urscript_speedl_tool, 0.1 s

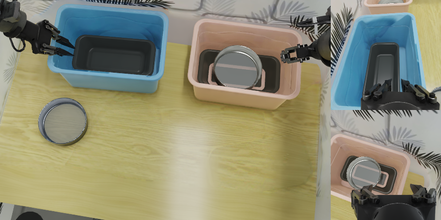R 340 945 443, -7 94 34, 98 0 20, 88. L -265 1036 496, 61 79 -1, -9 5 -100, 23. Camera 1226, 0 96 30, 100 0 0

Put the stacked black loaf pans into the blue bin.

speedl(in_tool([0.000, 0.000, 0.000, 0.00, 0.00, 0.00]), a=5) # right
rq_move(0) # right
speedl(in_tool([0.033, 0.009, -0.119, -0.02, -0.01, -0.04]), a=5) # left
rq_move(74) # left
